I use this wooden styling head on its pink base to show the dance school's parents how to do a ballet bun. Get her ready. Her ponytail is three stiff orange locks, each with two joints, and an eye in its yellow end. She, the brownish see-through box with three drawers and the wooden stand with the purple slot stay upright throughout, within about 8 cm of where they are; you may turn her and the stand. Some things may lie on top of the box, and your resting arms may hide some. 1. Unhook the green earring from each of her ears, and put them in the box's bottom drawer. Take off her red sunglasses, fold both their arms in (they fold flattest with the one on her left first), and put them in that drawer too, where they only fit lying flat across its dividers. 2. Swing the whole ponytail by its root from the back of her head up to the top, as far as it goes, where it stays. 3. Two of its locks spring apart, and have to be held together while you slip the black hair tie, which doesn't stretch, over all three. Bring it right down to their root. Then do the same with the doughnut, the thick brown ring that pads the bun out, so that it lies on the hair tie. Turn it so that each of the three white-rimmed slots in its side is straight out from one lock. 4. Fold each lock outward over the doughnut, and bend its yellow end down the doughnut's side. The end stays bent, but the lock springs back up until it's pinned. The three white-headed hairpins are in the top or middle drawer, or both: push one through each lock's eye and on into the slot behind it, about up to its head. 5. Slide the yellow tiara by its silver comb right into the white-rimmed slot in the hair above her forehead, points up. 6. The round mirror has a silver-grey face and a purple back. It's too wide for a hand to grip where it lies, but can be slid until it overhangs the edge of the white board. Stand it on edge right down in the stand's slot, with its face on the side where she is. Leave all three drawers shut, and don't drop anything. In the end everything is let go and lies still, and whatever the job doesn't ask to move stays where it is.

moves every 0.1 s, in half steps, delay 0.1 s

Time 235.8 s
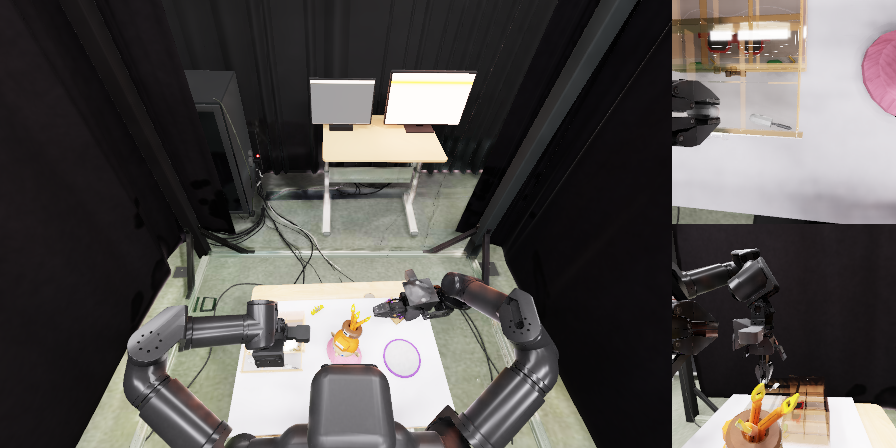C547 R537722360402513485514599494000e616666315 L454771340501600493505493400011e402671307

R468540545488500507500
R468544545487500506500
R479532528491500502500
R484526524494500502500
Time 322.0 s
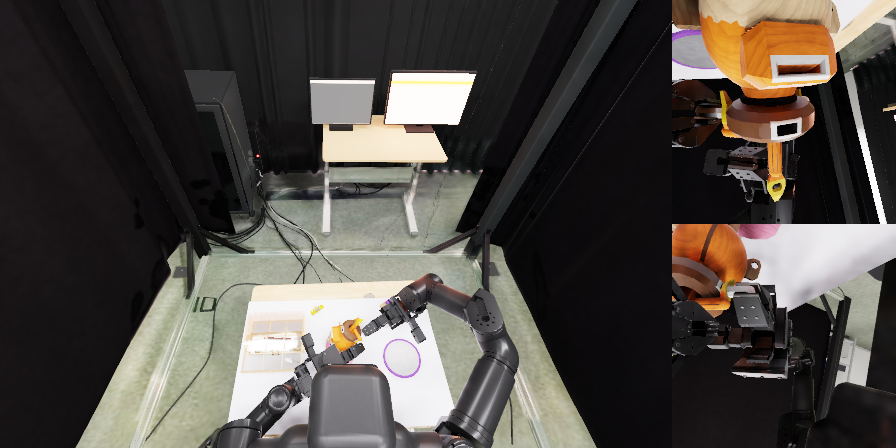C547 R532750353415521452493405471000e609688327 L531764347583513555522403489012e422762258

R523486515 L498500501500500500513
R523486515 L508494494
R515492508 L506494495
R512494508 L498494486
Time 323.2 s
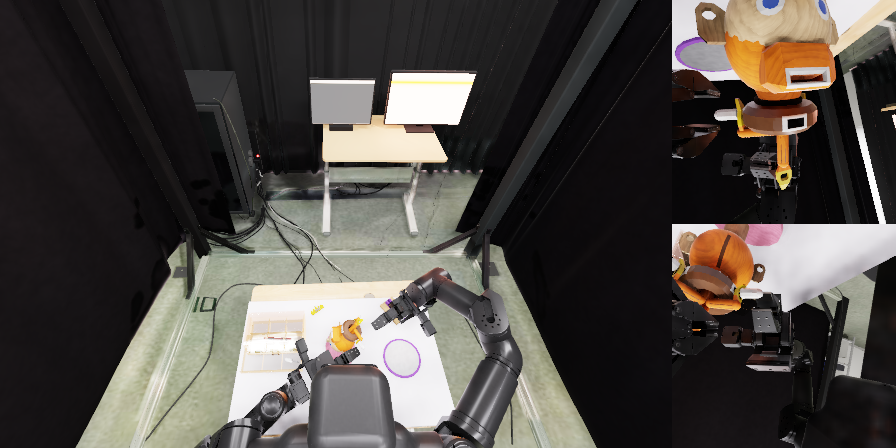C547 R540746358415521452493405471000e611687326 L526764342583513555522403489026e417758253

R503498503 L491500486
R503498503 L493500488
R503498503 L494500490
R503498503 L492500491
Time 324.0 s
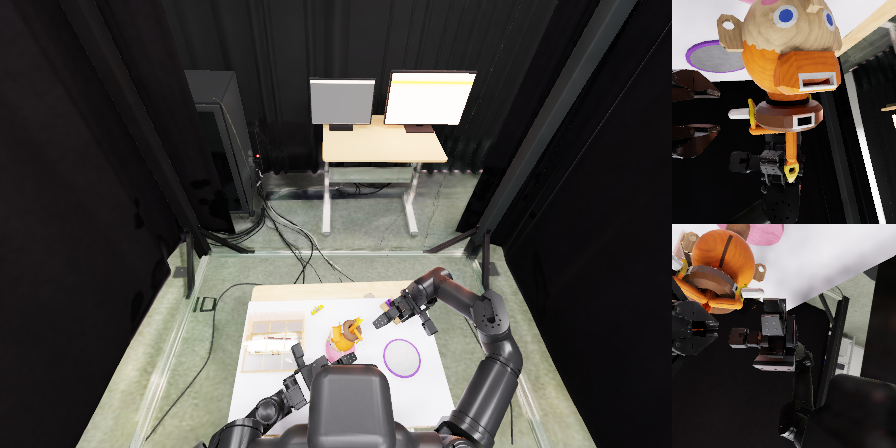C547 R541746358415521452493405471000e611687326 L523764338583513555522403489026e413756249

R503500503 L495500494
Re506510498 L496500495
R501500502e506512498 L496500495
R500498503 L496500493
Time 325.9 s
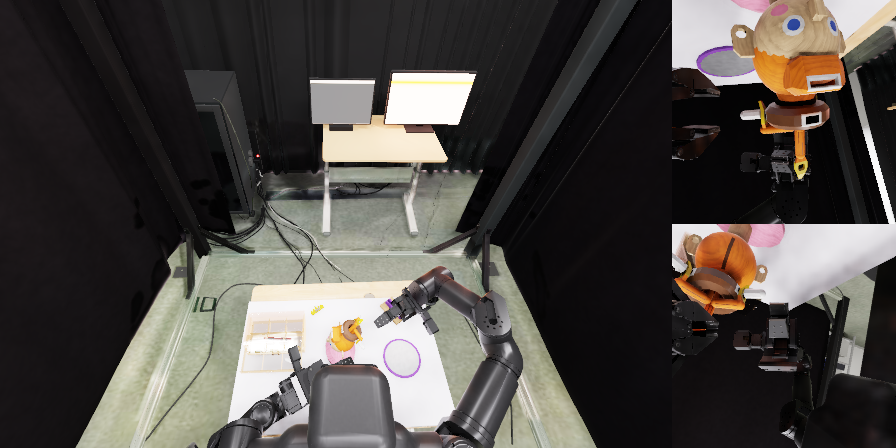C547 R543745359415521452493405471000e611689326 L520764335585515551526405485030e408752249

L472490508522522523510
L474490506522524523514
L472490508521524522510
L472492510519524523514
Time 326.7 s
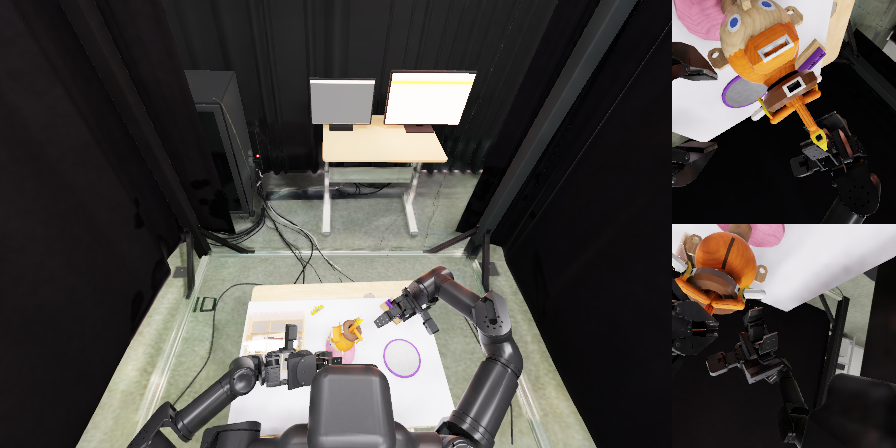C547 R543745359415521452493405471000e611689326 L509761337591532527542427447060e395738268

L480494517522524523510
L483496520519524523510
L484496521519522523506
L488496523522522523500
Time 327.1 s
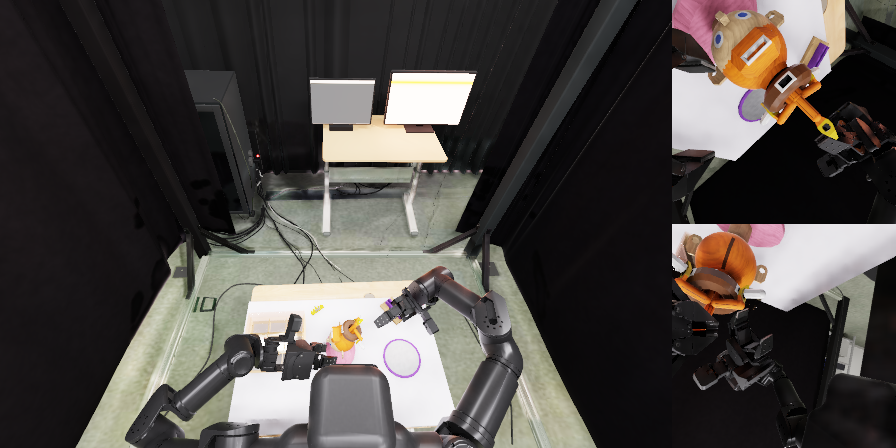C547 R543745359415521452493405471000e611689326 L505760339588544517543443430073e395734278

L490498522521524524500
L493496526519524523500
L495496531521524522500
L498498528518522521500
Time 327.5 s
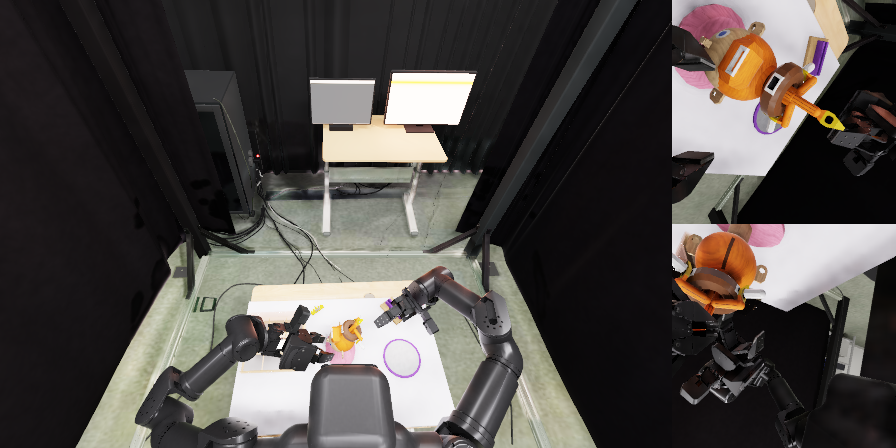C547 R543745359415521452493405471000e611689326 L503759344582556510537461416075e397732289

L499498524515520518500
L500498518513514515500
L499500517512512514500
L501500517510514512500
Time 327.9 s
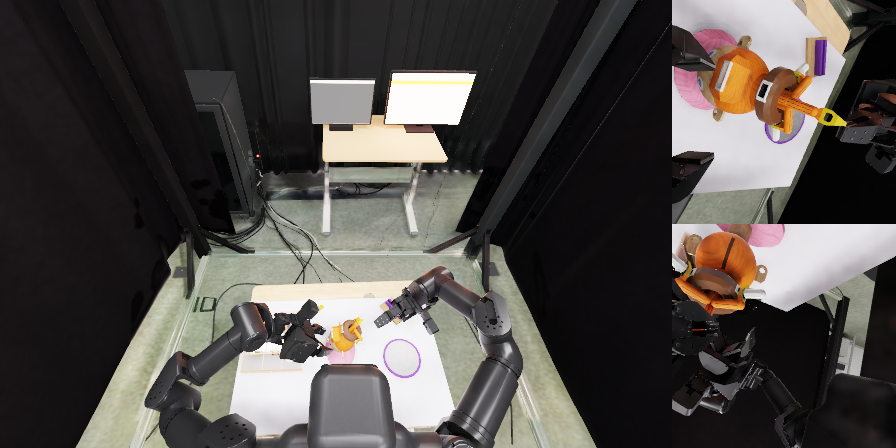C547 R543745359415521452493405471000e611689326 L502759349575565507530475408075e401728298

L501502517510514512500
L500502513507510512500
L499502511507510512500
L500500513508510509500
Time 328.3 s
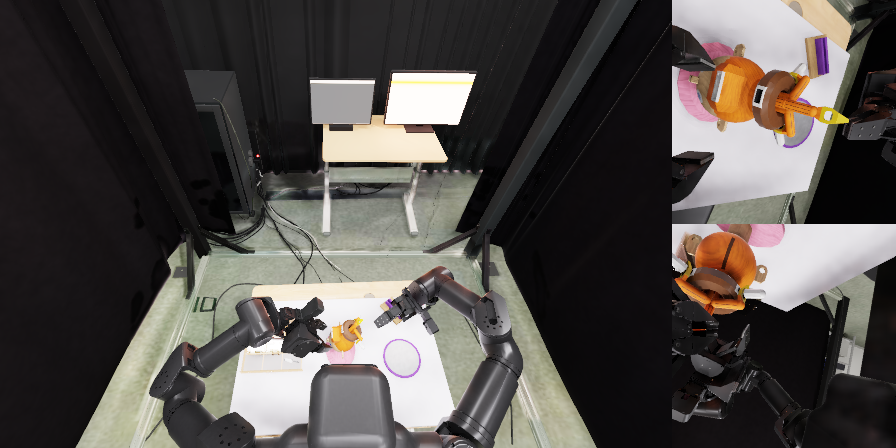C547 R543745359415521452493405471000e611689326 L502759352570571505524483404075e403725303

L502502512506508508500
L502502509506508508500
L502500509506508508500e502478514
L502500509505506506500e500478513
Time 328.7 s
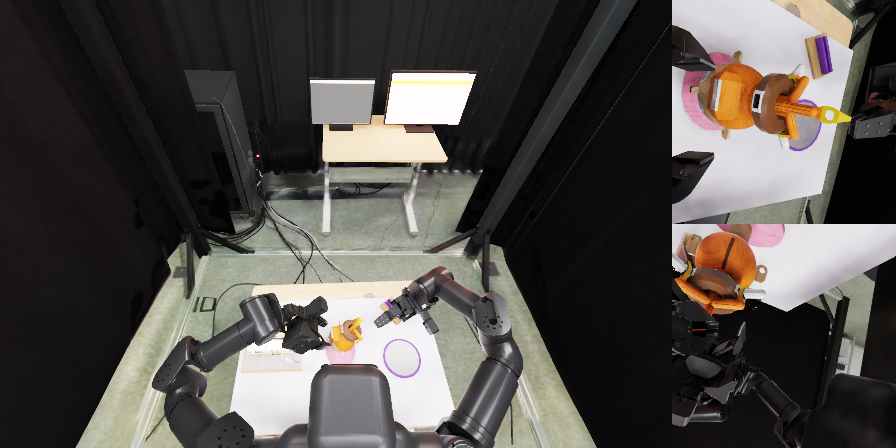C547 R543745359415521452493405471000e611689326 L502759354567574505519489402075e404722306

L498502507504504505500
L498502507504504505500
L498502507504504505500
L501502507504504505500
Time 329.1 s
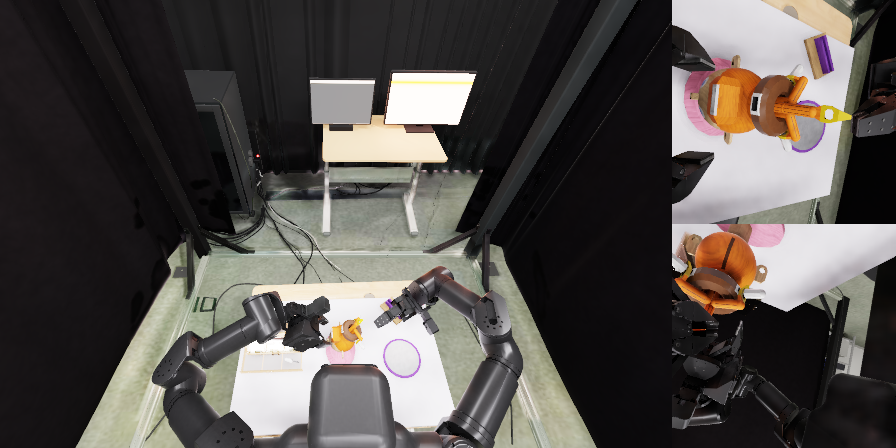C547 R543745359415521452493405471000e611689326 L502759356564576505516493401075e404719308

L500502506504504505500
L501500504504504505500
L502500506504506505500
L502500506502506506500
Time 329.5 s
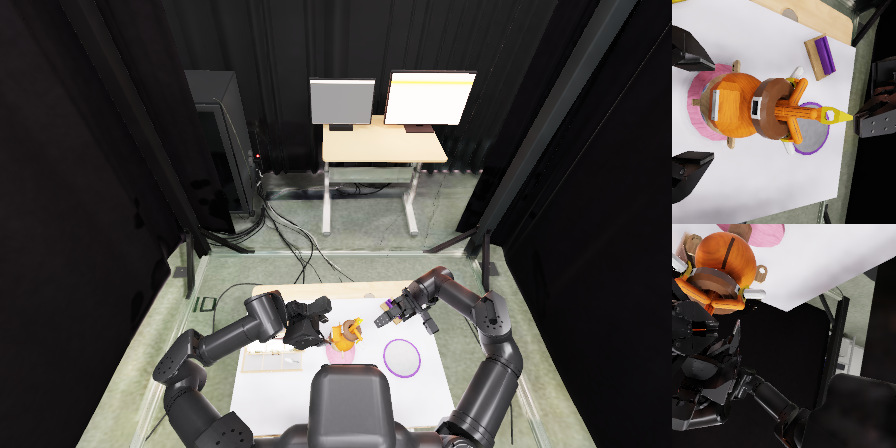C547 R543745359415521452493405471000e611689326 L502759357562578505513496401075e404718309

L501502507502504506500
L500502506504504505500
L500502506504504505500
L500502506504504505500
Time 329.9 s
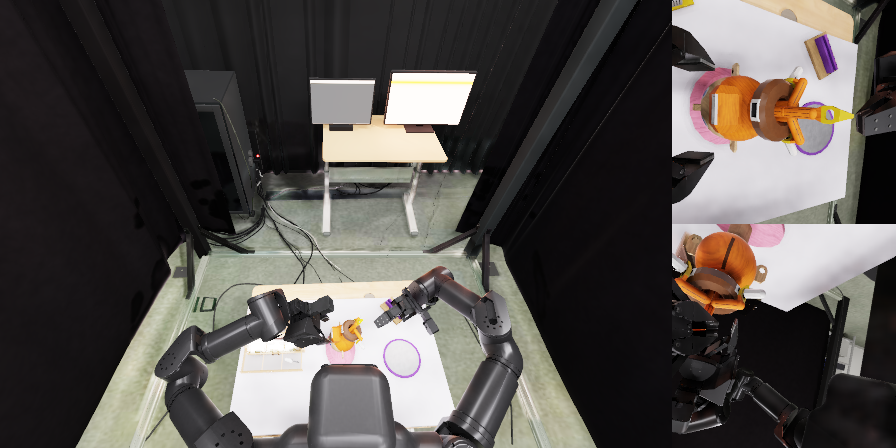C547 R543745359415521452493405471000e611689326 L502759358560580505510499400075e405716311

hold
hold
hold
hold
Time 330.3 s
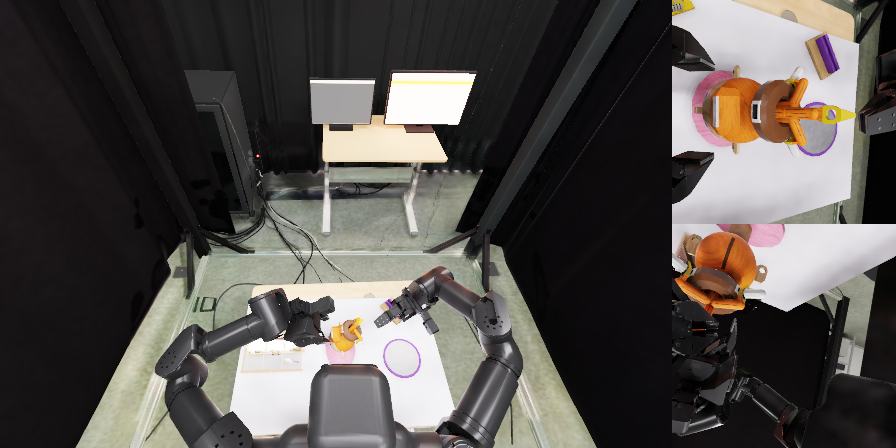C547 R543745359415521452493405471000e611689326 L502759358559581505508500400075e406716311

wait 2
L508510501
L514518501
L517526499
L516524500
L516524500
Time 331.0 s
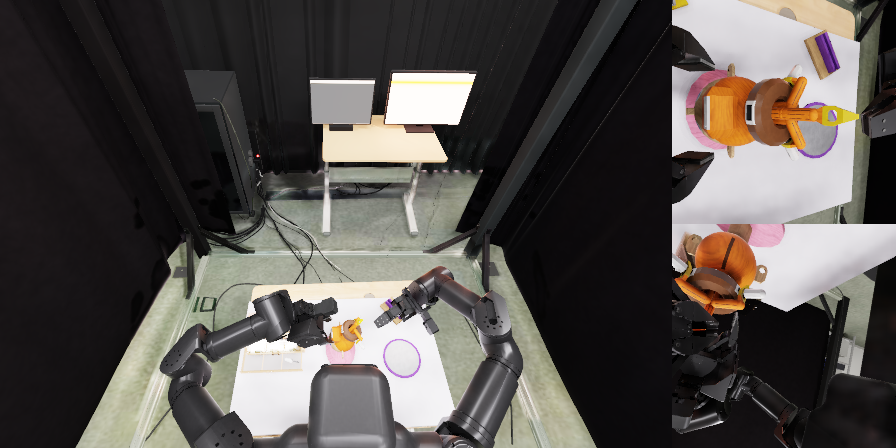C547 R543745359415521452493405471000e611689326 L504762359558581505508500400075e407717312

L517524501
L516526500
L514524498
L507514499500500500468
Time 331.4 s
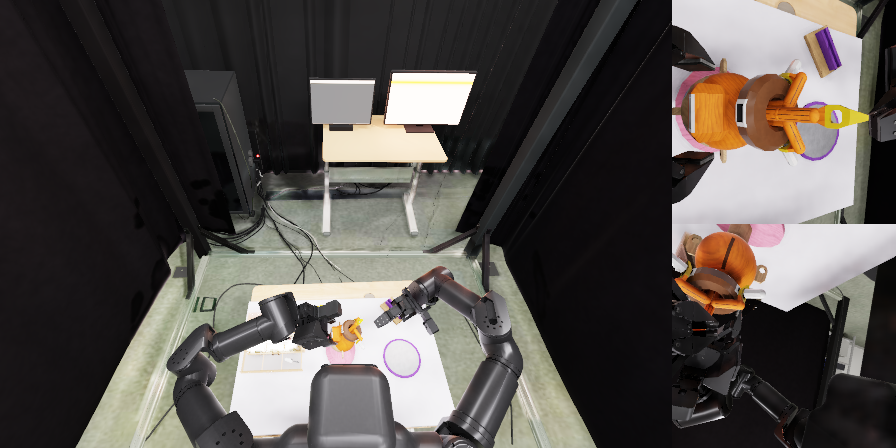C547 R543745359415521452493405471000e611689326 L508767359559581505508500400075e410720313

L503506500500500500468
L500502500500500500476
L500502500500500500488
L500502500500500500487
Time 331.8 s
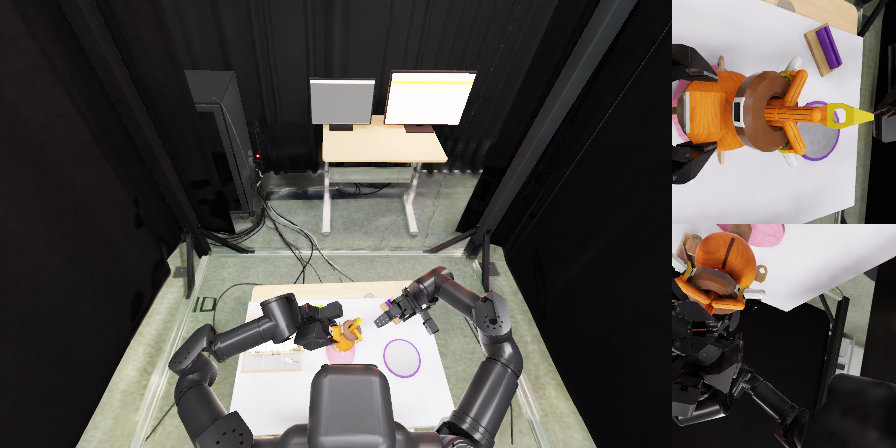C547 R543745359415521452493405471000e611689326 L508768359559581505508500400056e410721314

L500502500500500500487
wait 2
L500500500500484500490
L500500497500470500490
L499498496500464500490
L499496496499464498490
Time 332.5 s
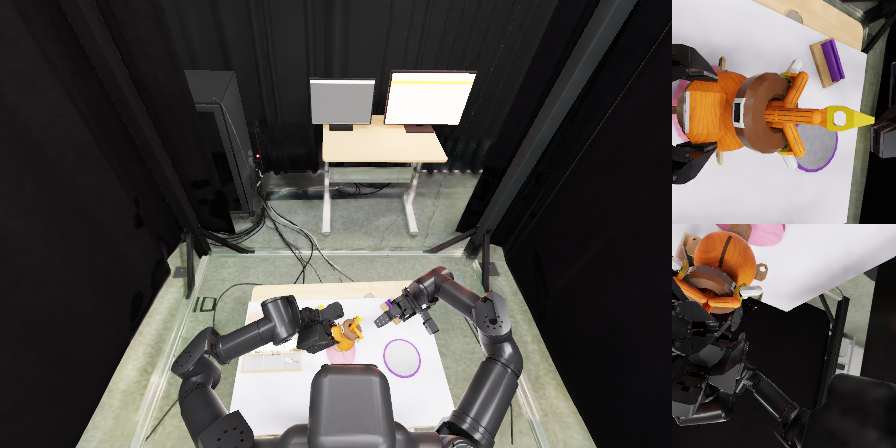C547 R543745359415521452493405471000e611689326 L509768359557581513522501402056e413725313

L499496496499464498490e535554489
L500496497499464498490e536546490
L502496499499464498490
L501496502499462498490
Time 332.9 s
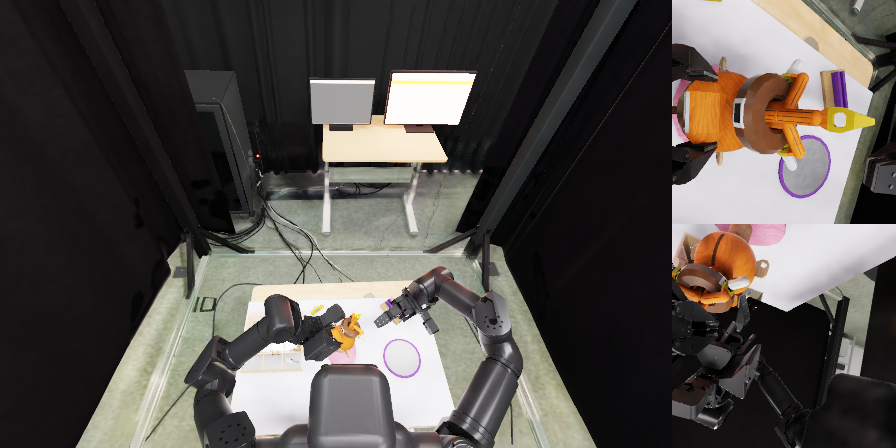C547 R543745359415521452493405471000e611689326 L509768357552581527546501411056e419736311

L500498503499460498490
L500498503499460498490e472484495
L502498499499462498490e469478497
L502498493501466502490
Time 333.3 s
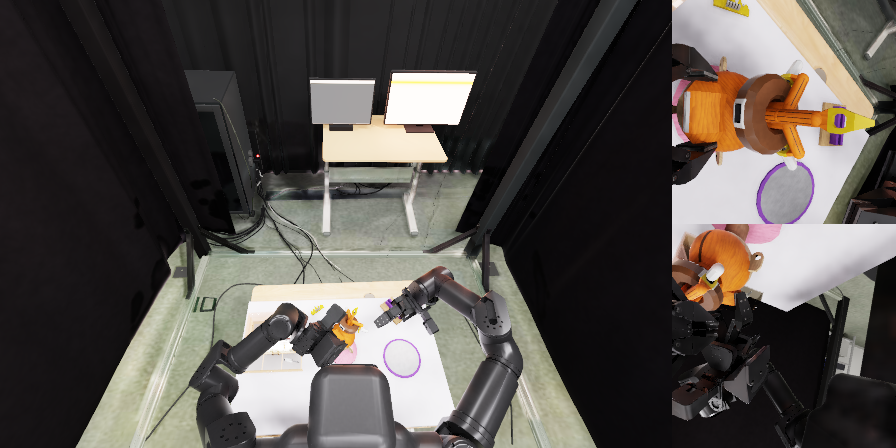C547 R543745359415521452493405471000e611689326 L509768358543581540569500427056e421739309

L506498492500468500490
L506498495502466499490
L504498499502464499490
L505498496500464500490e503498503
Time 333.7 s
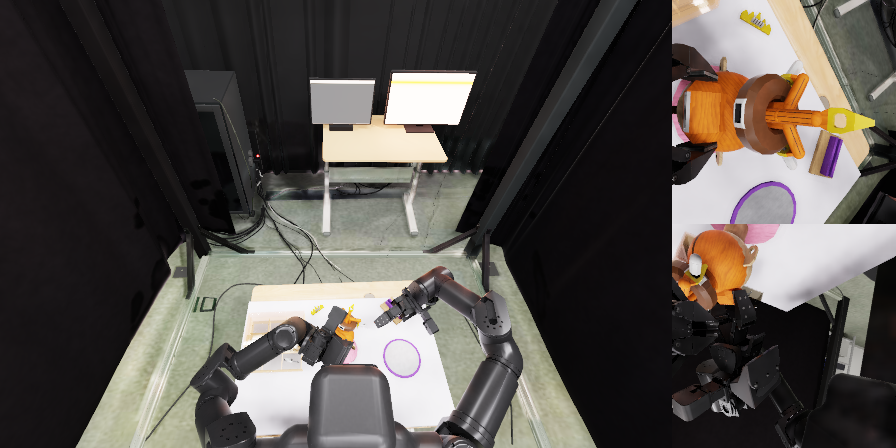C547 R543745359415521452493405471000e611689326 L510768357531581550585500447056e421741307

L507498496499464498490e503492510
L507498496500466500490
L509498495500468500490
L506498495501468502490
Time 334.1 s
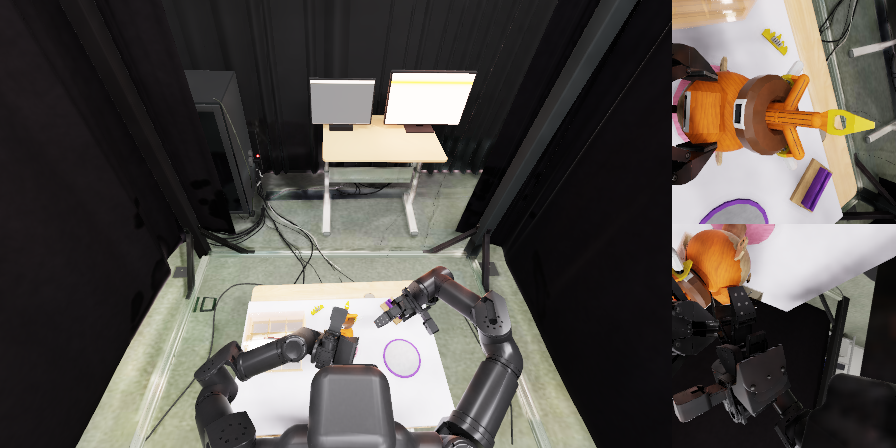C547 R543745359415521452493405471000e611689326 L511768357517581556596500472056e422737311

L505498496501468502490e508360584
L506498495501470502490
L507498496503470503490
L506498498503468503490e583376558
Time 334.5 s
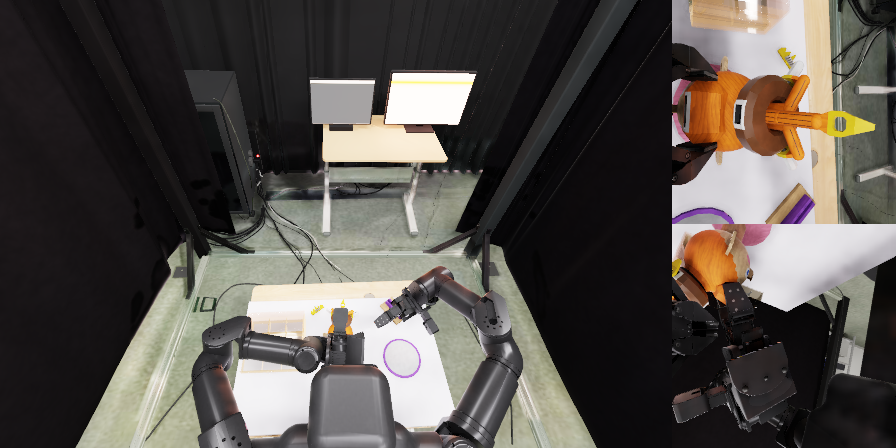C547 R543745359415521452493405471000e611689326 L512768357502581558600499498057e426713325

L503498503503466503490
L500498506503466503490
L501500507501464502490
L501500507501464502490
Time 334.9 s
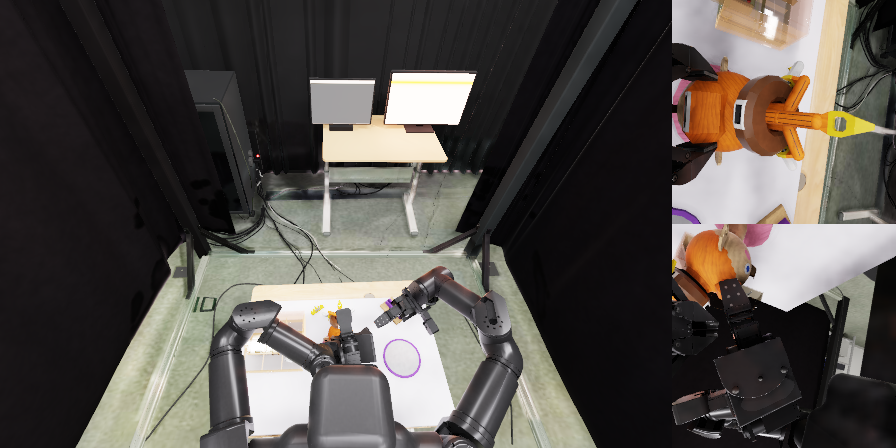C547 R543745359415521452493405471000e611689326 L514768357487581557597499522057e442695334

L500500506501478502520e551468504
L497500503501494502520
L498500501500500500516
L500500500498500501505
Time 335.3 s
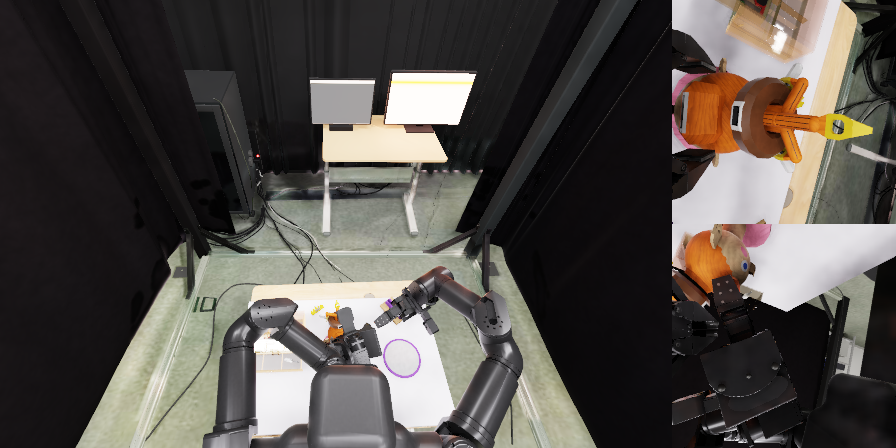C547 R543745359415521452493405471000e611689326 L514768357480581556594500535072e452690335

hold
hold
hold
L504490492
L506480485
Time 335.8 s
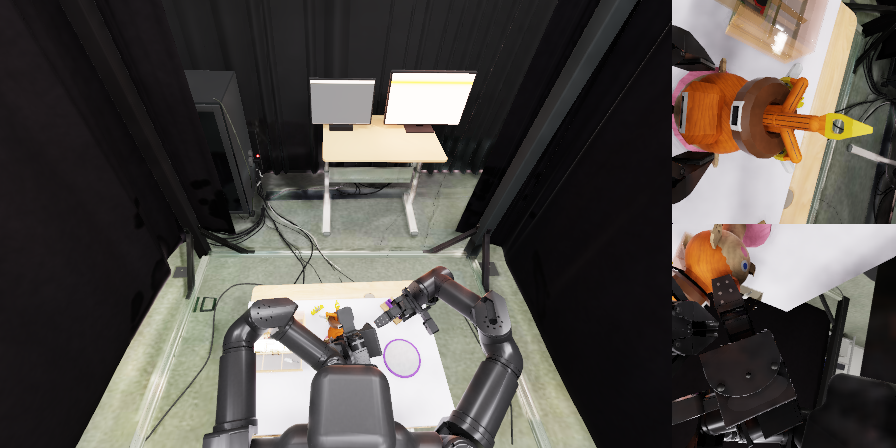C547 R543745359415521452493405471000e611689326 L514768357479581555594500535075e452689335

L509476482
L507474484e520456496
L506474485e522454495
L506474485
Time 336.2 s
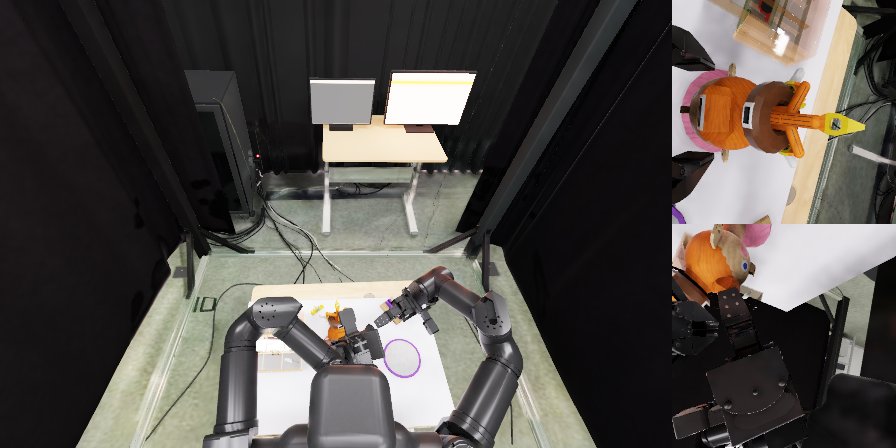C547 R543745359415521452493405471000e611689326 L515763354479581555594501535075e455684334

L506476485
L507480486
L505490493e513470494
Le513474494
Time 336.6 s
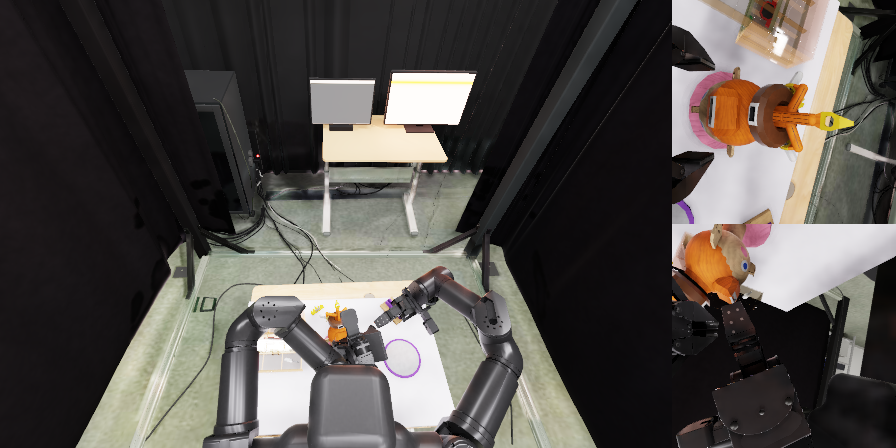C547 R543745359415521452493405471000e611689326 L516759351479581555594500535075e457679333

hold
hold
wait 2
L487498497496512501493
L476496497493524504493
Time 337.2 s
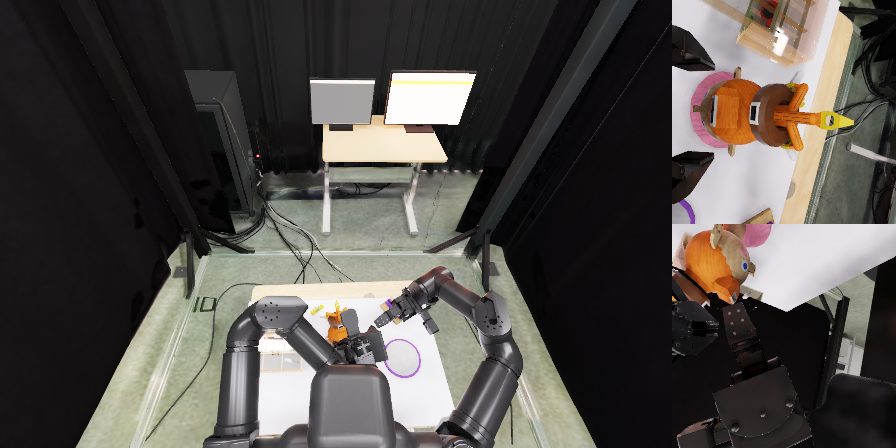C547 R543745359415521452493405471000e611689326 L516759351480581555594501533074e457676333

L473496496493522504494
L475496495491522505490e450472487
L472496495491524505492e445468484
L475494498494522505494
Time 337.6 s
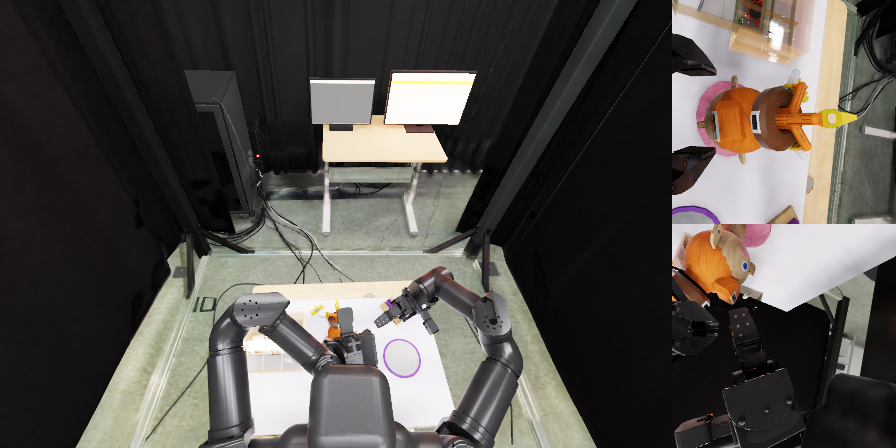C547 R543745359415521452493405471000e611689326 L512759350486584553598505518066e447673331

L473496496491522505490
L471496496491524505491
L473494499493522504494
L475496498493522504490
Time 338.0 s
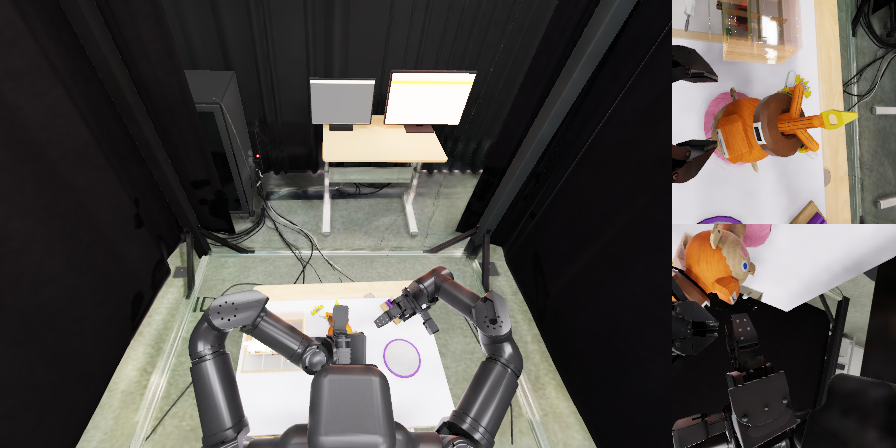C547 R543745359415521452493405471000e611689326 L506758349493587549600509498054e435668327

L472496498491524505491
L475496498492522506494
L474496501494522505490
L470498499493524504491e454502479
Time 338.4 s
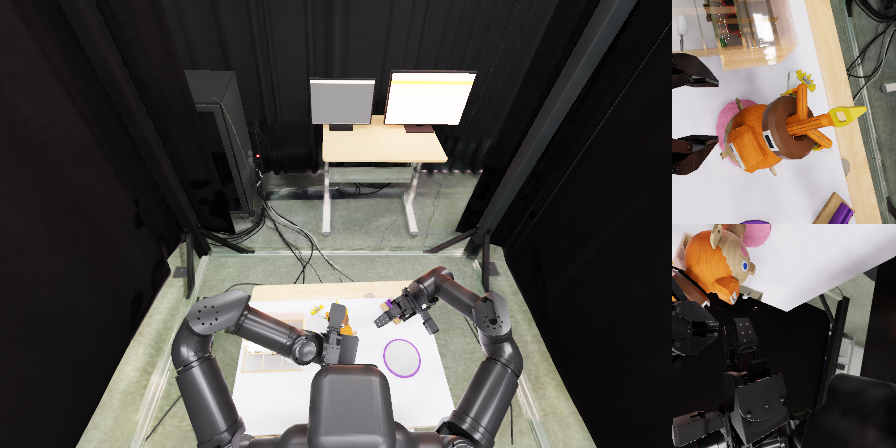C547 R543745359415521452493405471000e611689326 L501757348498590544597511480044e427664323

L472498500493520504494e459506482
L477500501493522504490
L476500499493526504492
L473502502494520505494
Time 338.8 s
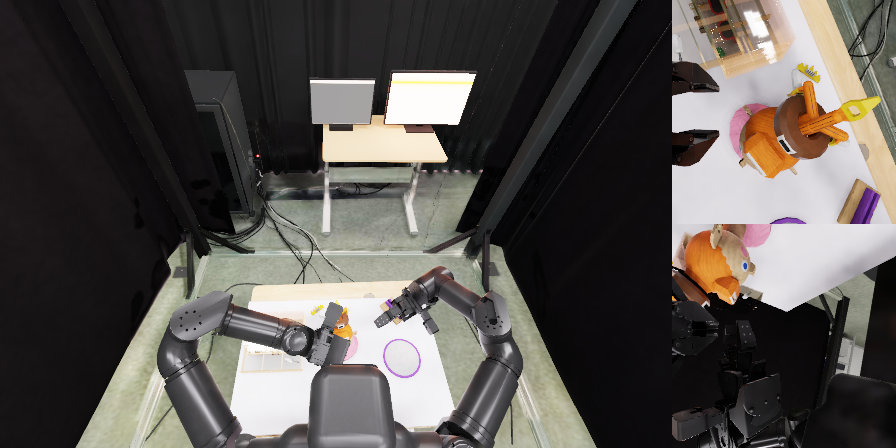C547 R543745359415521452493405471000e611689326 L496758346503592539592512463034e420664319

L473504502494520505490
L473506499491524505491
L473504502491520505494
L473506502494520505500
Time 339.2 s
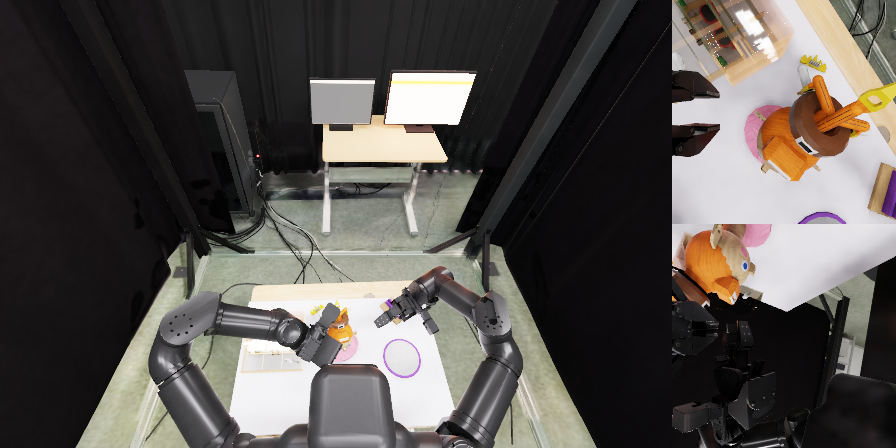C547 R543745359415521452493405471000e611689326 L491759345506595532584512447023e417662316

L472508500494524505500e485510494
L473510499493522504500e486512496
L477510501493520504500
L476512499493522504500
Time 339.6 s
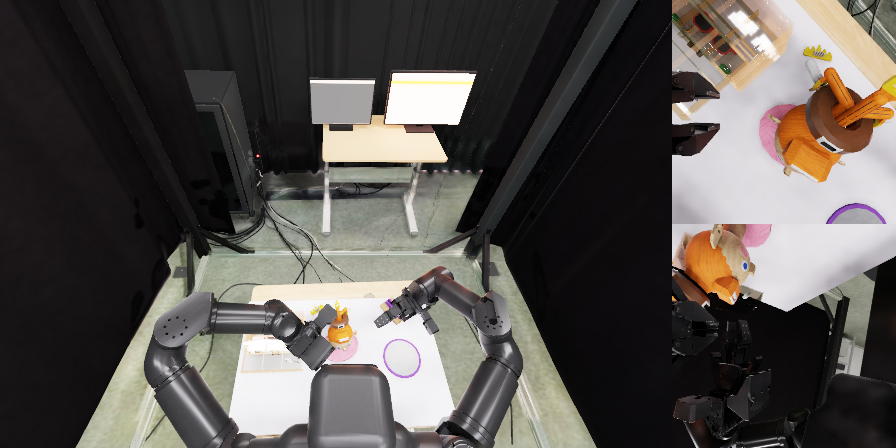C547 R543745359415521452493405471000e611689326 L486761345508596526574512433023e415663315

L475514498493522504500
L475516498492522506500
L475516498492522506500
L476516499493522504500
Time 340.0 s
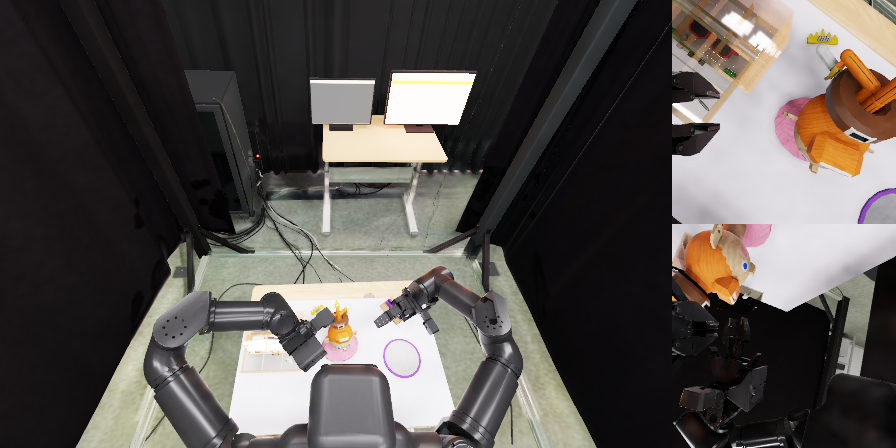C547 R543745359415521452493405471000e611689326 L481764344508598518561510421023e414664315

L484510500496514501500
L484510500497512503500
L482514497494518502500
L477518498493520504500
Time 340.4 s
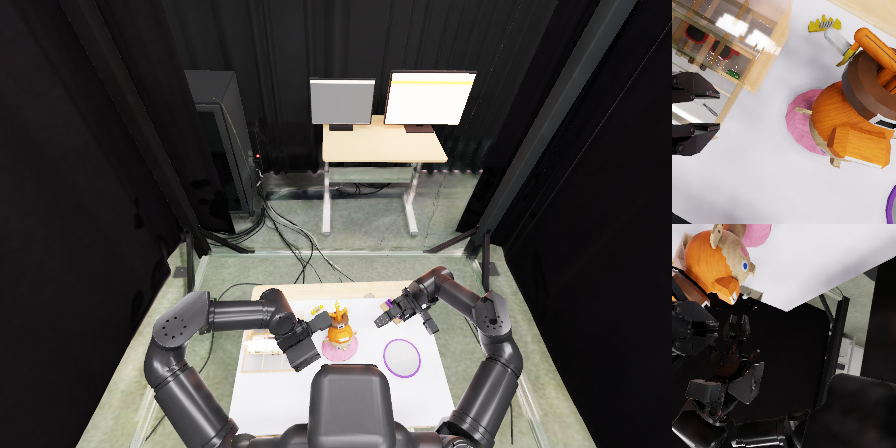C547 R543745359415521452493405471000e611689326 L477767343508599513550507414023e413666315

L484512500495514504500
L484512500495514504500
L480516498493518504500e493522504
L479516497493518504500e490524503
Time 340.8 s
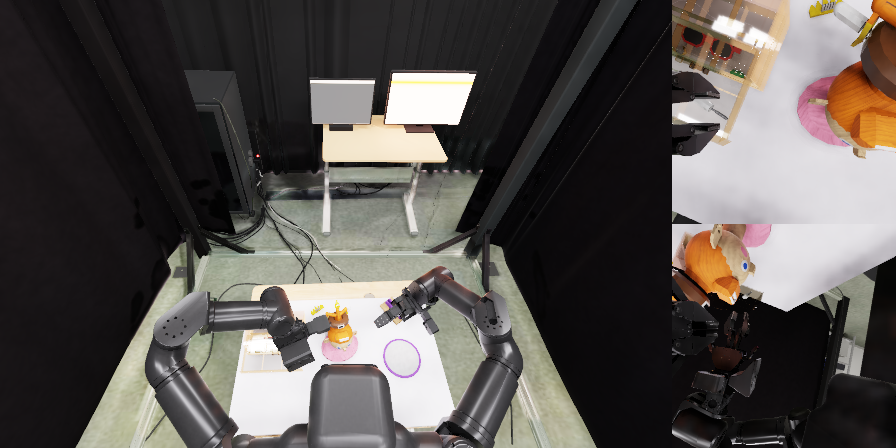C547 R543745359415521452493405471000e611689326 L473770342507599508539504408023e413668316

L485514497494516502500
L487512497497514503500
L486512499497512503500
L485512497496512501500
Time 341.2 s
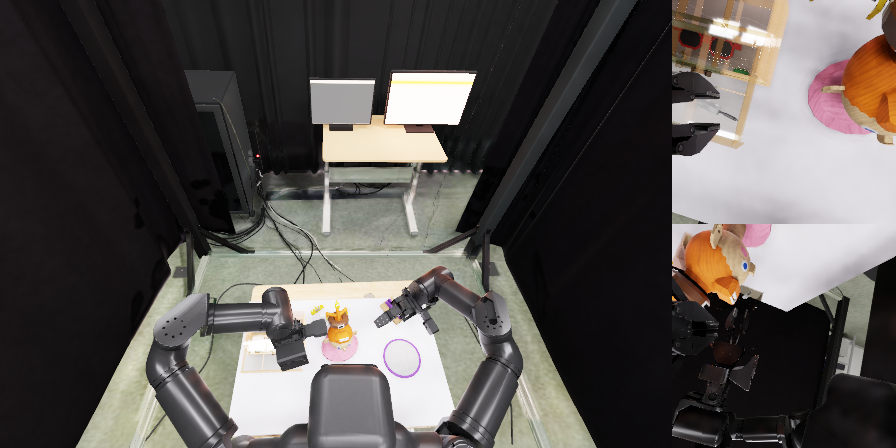C547 R543745359415521452493405471000e611689326 L470773342505600503528502404023e411671316

L485512497496512501500
L486510496495510504500
L489510496497508503500
L490508498497506503500
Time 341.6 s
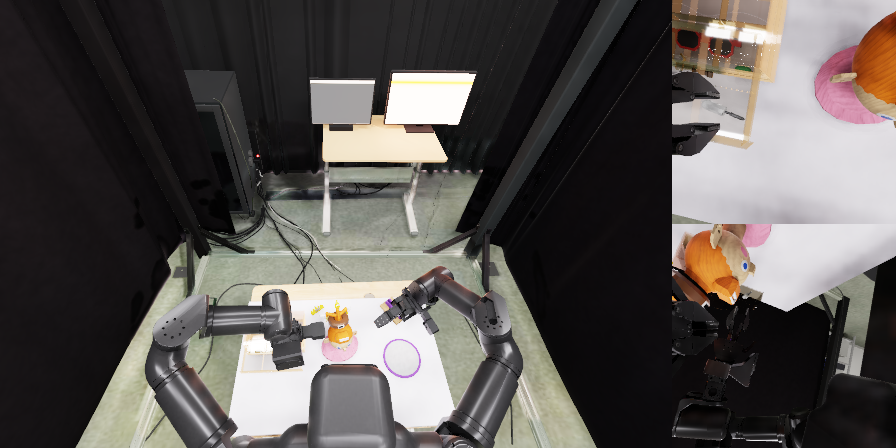C547 R543745359415521452493405471000e611689326 L468774342504600500520499402023e411672316

L492508496497506503500
L492506499498506501500
L493506498498506501500
L492506499498506501500
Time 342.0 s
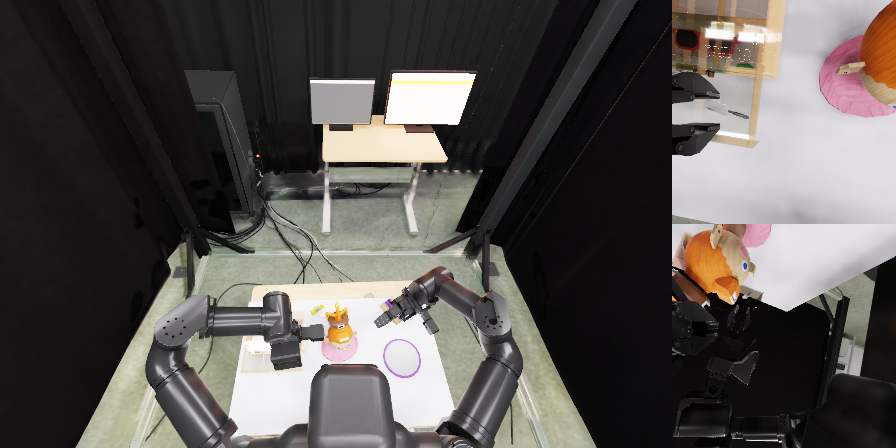C547 R543745359415521452493405471000e611689326 L466776341503600498515497401023e411673316

L493506501
L494504500498504501500
L494504500497504500500
L496504501498504501500
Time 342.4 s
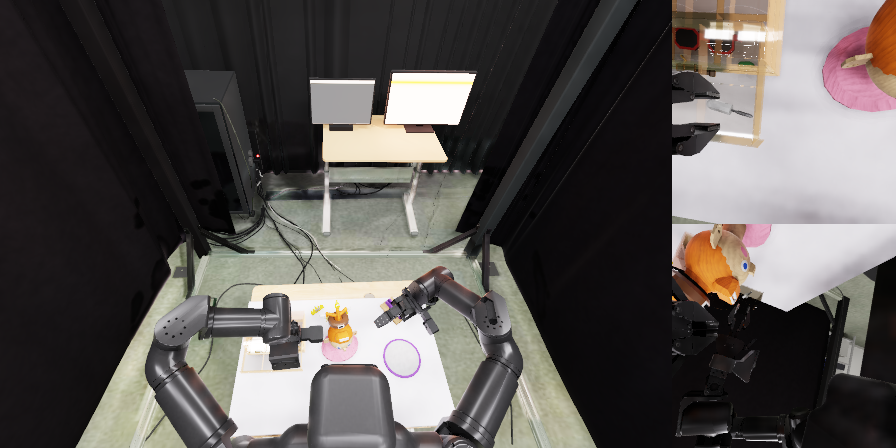C547 R543745359415521452493405471000e611689326 L465777341502600496512496401023e410673316

L494504500498504501500
L494504500498506501500
L494504500
L494504500500504500500
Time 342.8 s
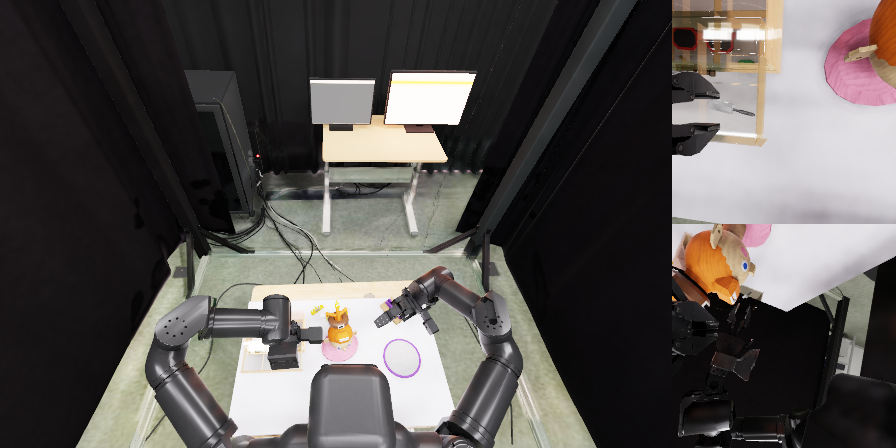C547 R543745359415521452493405471000e611689326 L465777341501600495509495401023e410673316

L494504500
L493504501498504501500
L493504501
L497502503
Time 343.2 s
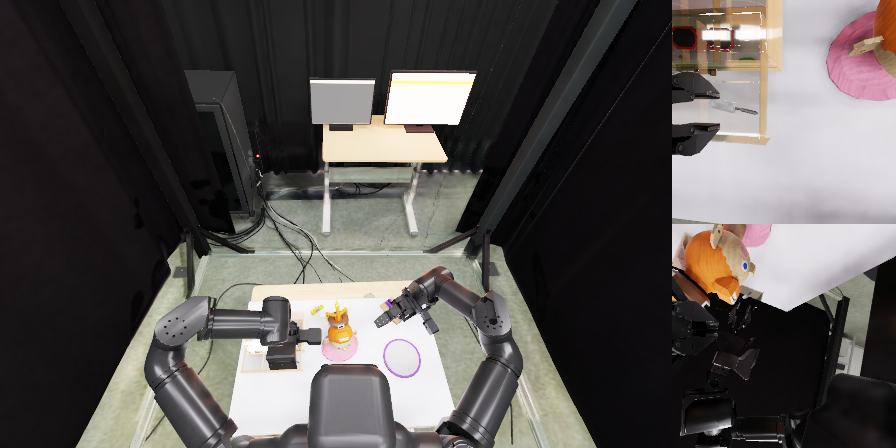C547 R543745359415521452493405471000e611689326 L463778340501600494506494400023e410673316

hold
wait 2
L511500501
L521502500
L524502501
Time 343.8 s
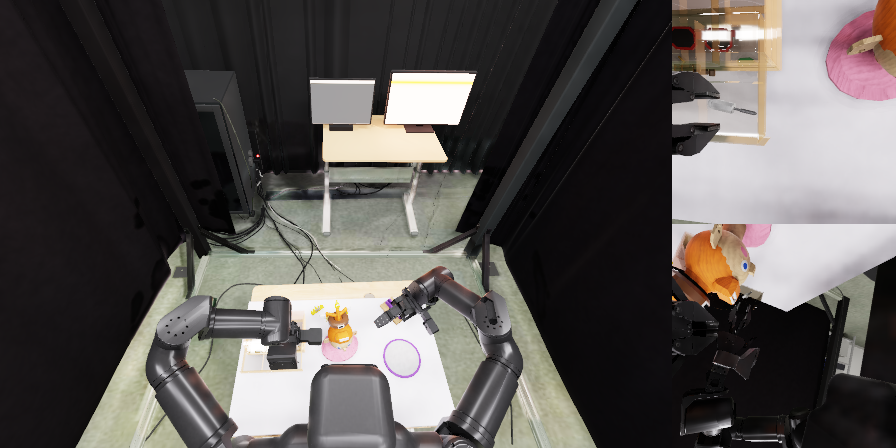C547 R543745359415521452493405471000e611689326 L465779340501600494506494400023e411673317

L521500503
L520500502
L514500501
L508506501
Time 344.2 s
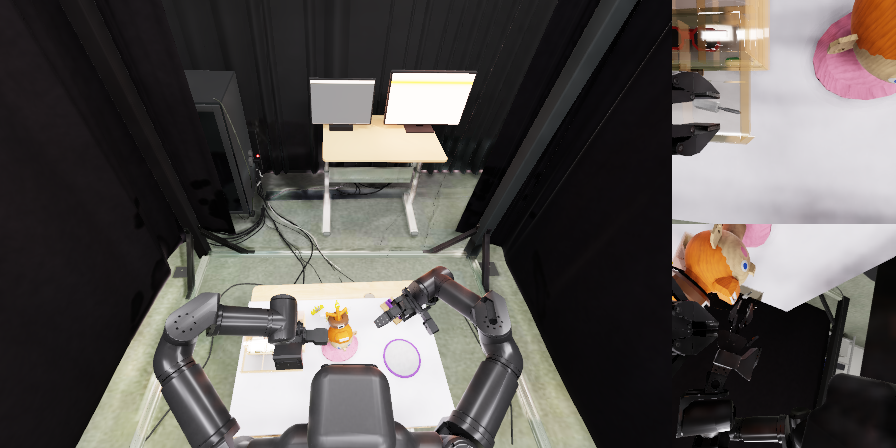C547 R543745359415521452493405471000e611689326 L469779340501600494506494400023e414673319

L507510502
L507512499
L507510499
L507508499
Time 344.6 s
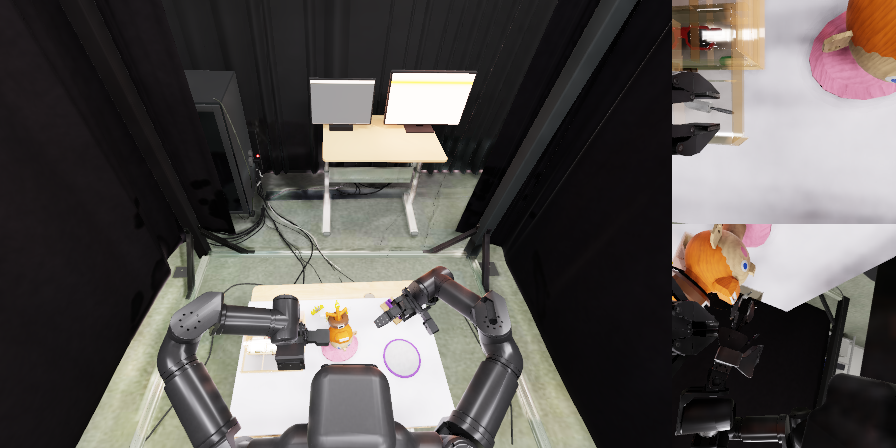C547 R543745359415521452493405471000e611689326 L470780341500600494506494400023e416674320

L506508500
L504510502
L501510502
L501508502
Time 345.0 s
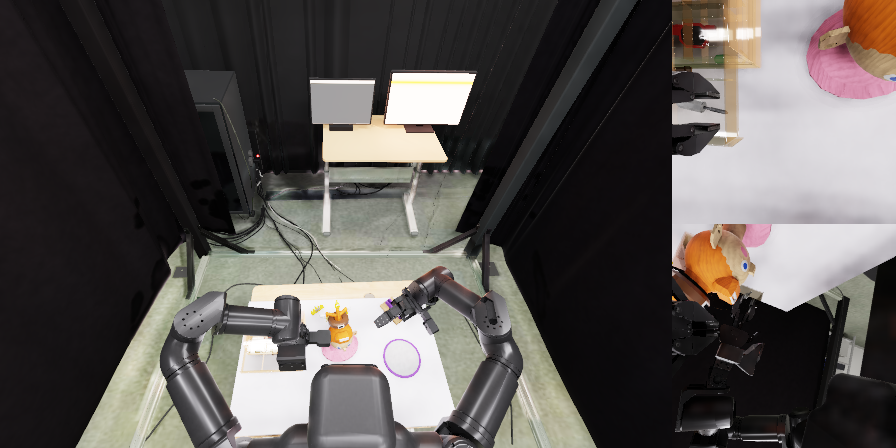C547 R543745359415521452493405471000e611689326 L471782340501600494506494400023e417675321

L500508500
L500508500
L500508500
L498506501
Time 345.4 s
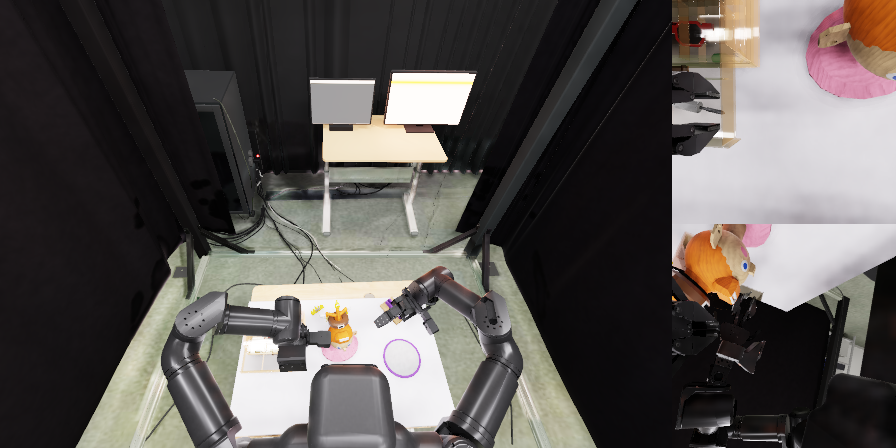C547 R543745359415521452493405471000e611689326 L471783340501600494506494400023e417676322

L498506501
L498506501
L500506500
L500508500
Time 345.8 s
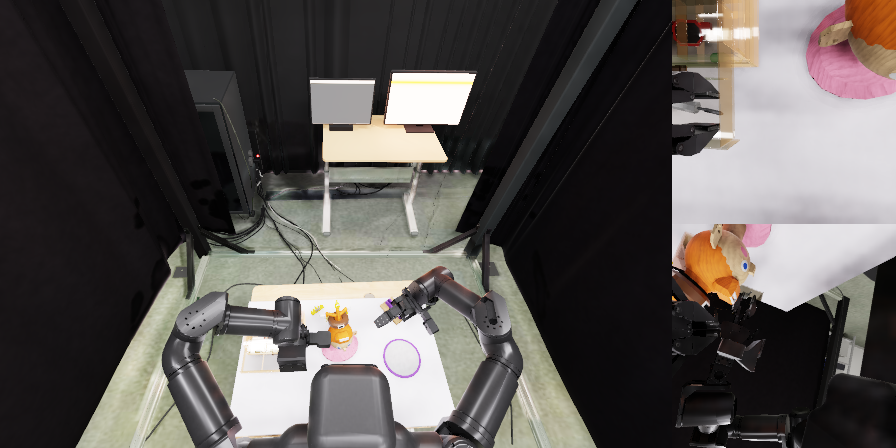C547 R543745359415521452493405471000e611689326 L471784341501600494506494400023e417677322

L500508500
L498508501
L500506503
L500504500500502500495
